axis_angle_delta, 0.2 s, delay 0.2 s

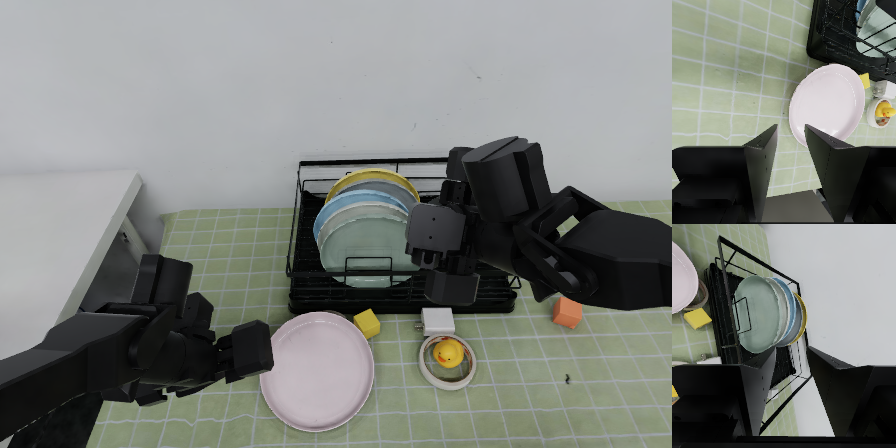R 393 -82 252, 77 25 -58, 63 -21 75, 35. L 266 215 104, 26 -28 -92, 7 -95 31, 30. Camera 27 56 663, 67 -1 -74, -6 -100 -4

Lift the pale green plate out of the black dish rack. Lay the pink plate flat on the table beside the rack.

right position: 1.3 6.8 -3.7; rotation: -0.68 -0.38 0.62 22.5; gripper: 3.6
left position: -0.9 -0.8 -2.9; rotation: -0.37 0.93 0.02 4.1; gripper: 3.1
